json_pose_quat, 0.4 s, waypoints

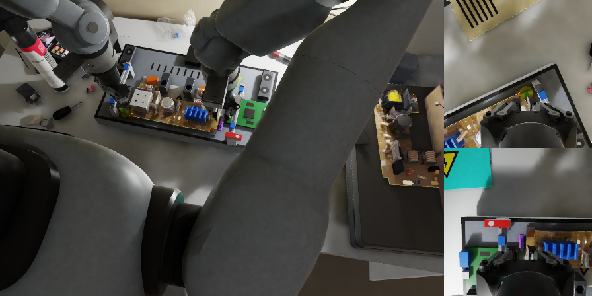R 373 -136 89, 0 0 -100, 4 100 0, 18. L 364 120 103, 1 0 -100, 48 88 0, 14. Camera -36 -206 865, 39 7 -92, 17 -99 0
{"right": {"position": [0.373, -0.136, 0.089], "rotation": [0.001, -0.019, -1.000, 0.000], "gripper": 0.018}, "left": {"position": [0.364, 0.120, 0.103], "rotation": [0.003, 0.247, 0.969, -0.001], "gripper": 0.014}}

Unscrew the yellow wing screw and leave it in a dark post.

{"right": {"position": [0.372, -0.135, 0.089], "rotation": [0.003, -0.021, -1.000, -0.003]}, "left": {"position": [0.363, 0.118, 0.103], "rotation": [0.002, -0.001, 1.000, -0.002]}}
